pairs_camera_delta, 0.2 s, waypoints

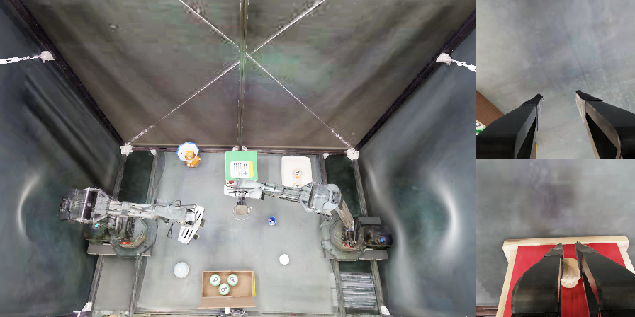R 13 154 1264, -1 24 97, -100 0 -1, 9. L -161 306 1125, 15 48 86, 38 -83 40, 29. Camera 1258, 1 -43 -90

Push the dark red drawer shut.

R: position x=-1 y=-8 z=+2 rotation rx=+0.2 ry=+0.0 rz=+0.6 grip=-1 | L: position x=+0 y=+0 z=+0 rotation rx=+0.0 ry=+0.1 rz=+0.0 grip=+2
